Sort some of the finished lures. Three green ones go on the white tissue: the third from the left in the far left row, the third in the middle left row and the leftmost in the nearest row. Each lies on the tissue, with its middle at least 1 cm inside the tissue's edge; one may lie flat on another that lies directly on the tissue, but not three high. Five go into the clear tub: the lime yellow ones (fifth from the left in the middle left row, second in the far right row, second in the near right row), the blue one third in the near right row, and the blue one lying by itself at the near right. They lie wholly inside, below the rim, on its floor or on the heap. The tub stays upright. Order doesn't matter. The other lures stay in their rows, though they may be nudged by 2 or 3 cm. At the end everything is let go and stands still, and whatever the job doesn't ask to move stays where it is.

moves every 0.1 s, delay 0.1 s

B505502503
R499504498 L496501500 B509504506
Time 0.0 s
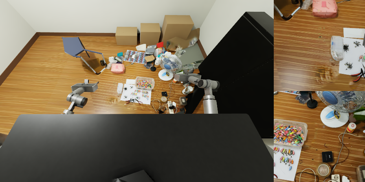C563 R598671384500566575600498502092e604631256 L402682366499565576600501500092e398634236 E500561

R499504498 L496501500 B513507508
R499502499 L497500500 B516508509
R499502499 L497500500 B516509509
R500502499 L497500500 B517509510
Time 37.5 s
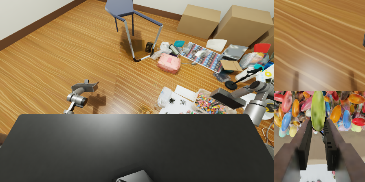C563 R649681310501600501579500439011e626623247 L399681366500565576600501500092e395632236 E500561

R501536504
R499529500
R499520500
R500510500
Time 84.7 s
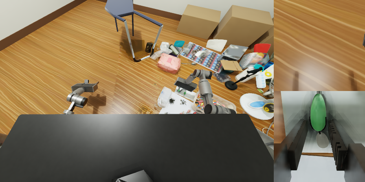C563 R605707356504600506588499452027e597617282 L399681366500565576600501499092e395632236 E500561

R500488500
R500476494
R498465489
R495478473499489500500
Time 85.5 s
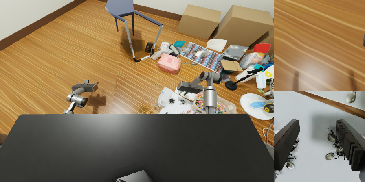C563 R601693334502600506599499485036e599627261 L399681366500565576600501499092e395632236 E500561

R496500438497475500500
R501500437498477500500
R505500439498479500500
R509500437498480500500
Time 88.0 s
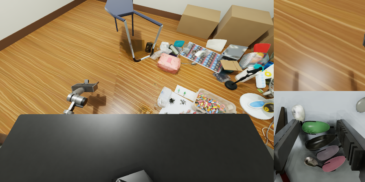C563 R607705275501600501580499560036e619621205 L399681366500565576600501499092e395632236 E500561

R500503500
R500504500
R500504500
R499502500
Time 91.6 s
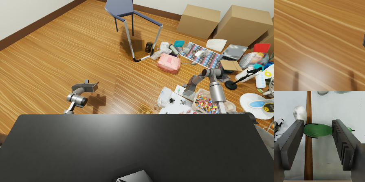C563 R610696349503600506549494587027e613619274 L399681366500565576600501499092e395632236 E500561

R505517515
R502522509
R501520505
R500516501
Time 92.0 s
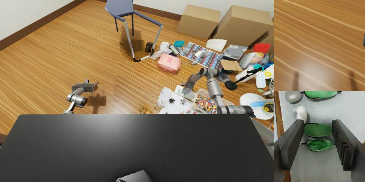C563 R612703354503600505550494587027e611616280 L399681366500565576600501499092e395632236 E500561

R499508500
hold
hold
hold
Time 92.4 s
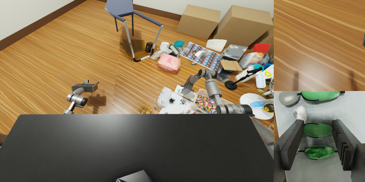C563 R612706355503600506550494587027e610615281 L399681366500565576600501499092e395632236 E500561

R500500500500499500514
R500499501500500500508
R500493500
R500488500
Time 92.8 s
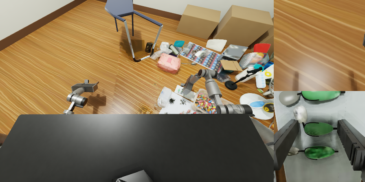C563 R611705355503600506549494587036e611615281 L399681366500565576600501499092e395632236 E500561

R500476499
R500464498
R498457494503499498500
R497453491507499497500
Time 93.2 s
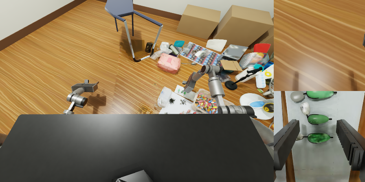C563 R611691354504600508549491587036e613616278 L399681366500565576600501500092e395632236 E500561

R496455491508500497500
R496458491508500496500
R498473492505500497500
R499484495
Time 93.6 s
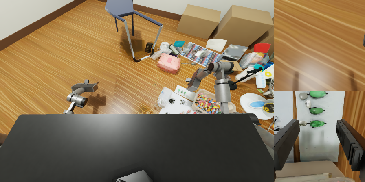C563 R609675351508598518548480585036e616619272 L399681366500565576600501499092e395632236 E500561

R499493498
R500498500
hold
hold
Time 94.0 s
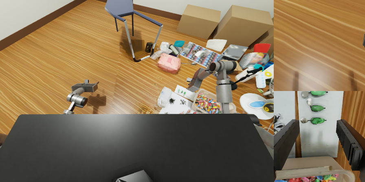C563 R609673349509598518548480585036e616619271 L399681366500565576600501499092e395632236 E500561

hold
hold
hold
hold
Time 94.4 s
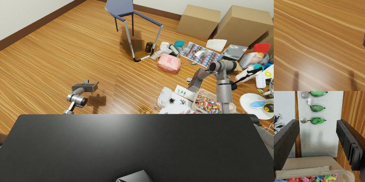C563 R609673349509598518548480585036e616619271 L399681366500565576600501499092e395632236 E500561

hold
hold
hold
hold
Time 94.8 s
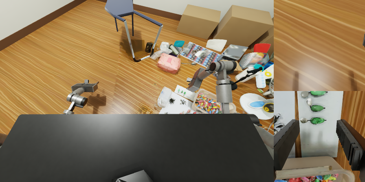C563 R609673349509598518548480585036e616619271 L399681366500565576600501499092e395632236 E500561

hold
hold
hold
hold
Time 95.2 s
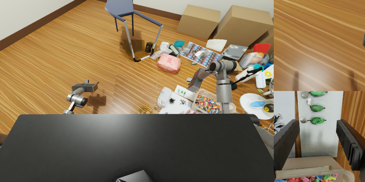C563 R609673349509598518548480585036e616619271 L399681366500565576600501499092e395632236 E500561

done
